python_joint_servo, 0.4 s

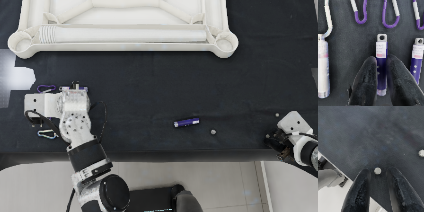R joints -17 -91 44 13 66 -2 31, 232 -314 18, 47 33 -82, 57 -82 0, 19. L joints -65 -14 49 18 -37 21 76, 355 178 19, 23 30 -92, 97 -9 22, 12. Camera 149 -8 719, 26 -5 -96, -11 -99 3
right.servo_j([-0.289, -1.594, 0.770, 0.224, 1.152, -0.031, 0.549])
right.gripper.move(0.019)
left.servo_j([-1.132, -0.247, 0.851, 0.323, -0.649, 0.371, 1.319])
left.gripper.move(0.012)

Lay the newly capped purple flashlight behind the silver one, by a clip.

left.servo_j([-1.141, -0.257, 0.839, 0.330, -0.608, 0.379, 1.292])
left.gripper.move(0.000)
